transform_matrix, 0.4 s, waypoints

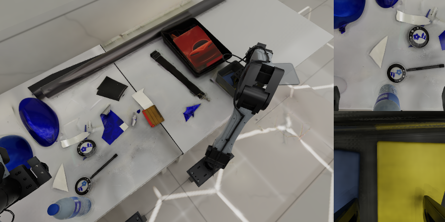R 191 -604 29, 0 -8 -100, -100 0 0, 64. L 271 275 300, 45 0 -89, 1 -100 0, 98. Camera 9 0 810, 35 -26 -90, -60 -80 0
right matrix: 0.001 -1.000 -0.003 0.191 -0.996 0.000 -0.084 -0.604 0.084 0.003 -0.996 0.029; gripper: 0.064
left matrix: 0.891 0.013 0.454 0.271 0.013 -1.000 0.004 0.275 0.454 0.002 -0.891 0.300; gripper: 0.098

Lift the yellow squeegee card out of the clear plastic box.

right matrix: 0.036 -0.979 -0.200 0.159 -0.990 -0.007 -0.143 -0.603 0.139 0.203 -0.969 0.039; gripper: 0.000
left matrix: 0.891 0.013 0.455 0.271 0.013 -1.000 0.004 0.275 0.455 0.002 -0.891 0.300
